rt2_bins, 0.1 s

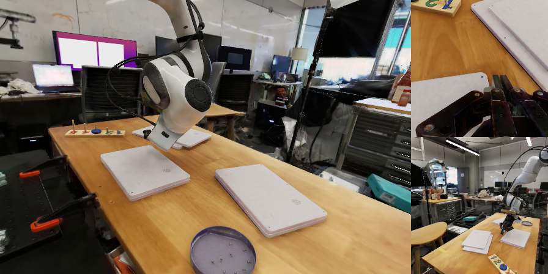R 489 61 56, 19 78 -60, 97 -24 0, 2. Camera 107 -541 333, 67 66 -34, 72 -69 8

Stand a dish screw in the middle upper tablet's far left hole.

0 126 135 126 128 128 128 255
